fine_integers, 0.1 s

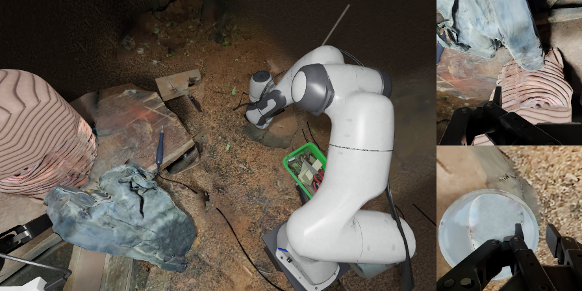R 553 -502 185, -2 -10 -99, 9 99 -10, 31. L 350 312 713, 48 1 -88, 1 100 2, 87. Camera 116 -2 1186, 37 -23 -90, -52 -85 0
55330,-50204,18507,-1432,-31224,1555,3142,35033,31217,71342,192,26448,179,8717

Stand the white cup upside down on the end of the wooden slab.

55553,-50481,18407,-1344,-31268,1867,3167,35034,31216,71345,191,26448,179,8718
